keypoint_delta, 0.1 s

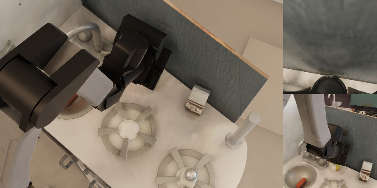R 3 1008 418, 39 64 66, 86 0 -52, 74. Camera 1054, 0 95 32, 100 0 0

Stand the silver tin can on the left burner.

R499501499517500491484500510
